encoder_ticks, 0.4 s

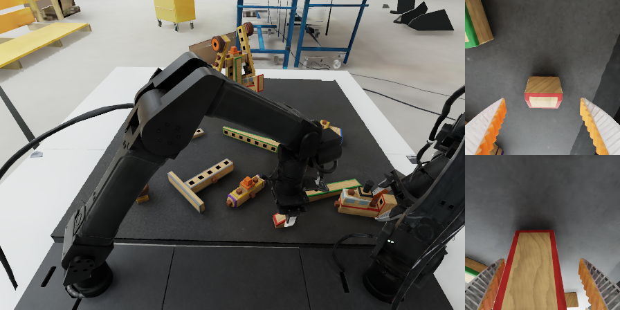R joints -38 104 49 -53 -23 53, 200 -371 37, 7 49 -87, -99 16 1, 64. L joints -66 129 96 -55 -1 14, 174 -117 51, 1 -3 -100, -99 -15 -1, 63. Camera -218 11 557, 77 0 -64, 1 -100 1
1614,3236,2610,1440,1781,2649,64,1302,3514,3142,1421,2040,2210,63

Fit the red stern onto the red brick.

1622,3267,2598,1491,1767,2660,63,1304,3538,3112,1465,2039,2211,63
